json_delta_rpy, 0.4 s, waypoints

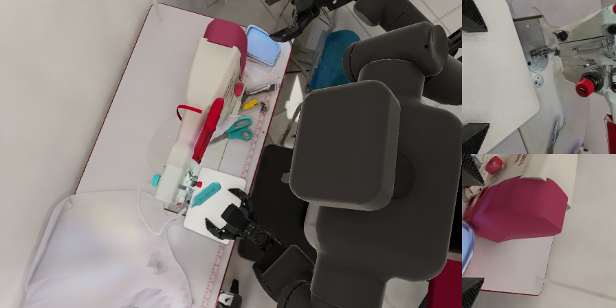R 266 -435 212, 75 31 -58, 37 -93 -2, 108. L 251 91 14, 71 -27 -65, -36 -93 0, 108. Camera 192 116 1019, 6 -19 -98, -96 -30 0

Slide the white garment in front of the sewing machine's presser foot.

{"left": {"position": {"x": -0.5, "y": 0.8, "z": 5.0}, "rotation": {"roll": 0.0, "pitch": -0.2, "yaw": -0.2}}}
